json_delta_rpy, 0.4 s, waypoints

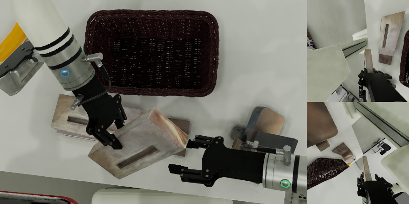R 174 -140 217, 14 96 -24, -80 25 55, 52. L 207 -26 223, -60 -29 -75, 80 -23 -55, 28. Camera 134 -200 850, 21 17 -96, 3 -98 -17

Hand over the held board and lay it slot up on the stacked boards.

{"right": {"position": {"x": 2.9, "y": 24.1, "z": -1.5}, "rotation": {"roll": 0.1, "pitch": -1.3, "yaw": 2.6}, "grip": 0.88}, "left": {"position": {"x": -0.8, "y": -0.4, "z": -0.3}, "rotation": {"roll": -0.1, "pitch": 0.0, "yaw": -0.3}, "grip": 0.00}}
